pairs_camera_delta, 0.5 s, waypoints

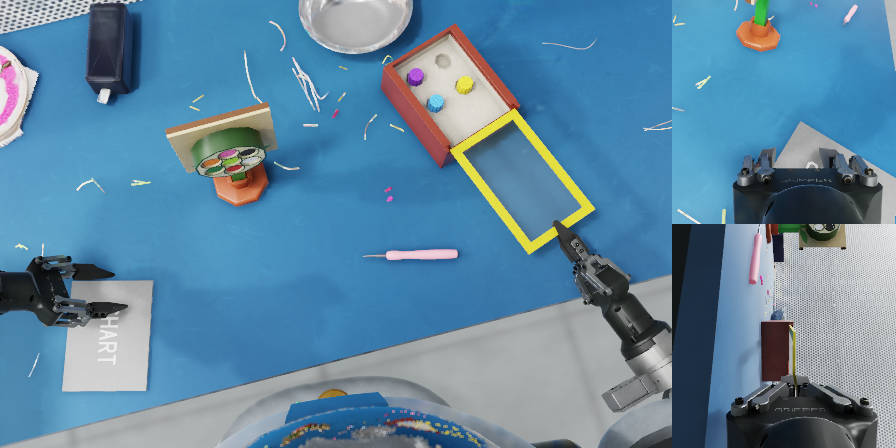R 300 5 995, -56 -80 23, 0 -27 -96, 3. L -307 92 1017, 65 6 76, 47 75 -46, 54. Camera 1021, 0 -27 -96

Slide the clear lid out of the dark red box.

R: position x=+8 y=+10 z=-3 rotation rx=+0.4 ry=-0.1 rz=+0.0 grip=-3 | L: position x=-1 y=+2 z=+2 rotation rx=-0.3 ry=-0.3 rz=-0.2 grip=+1
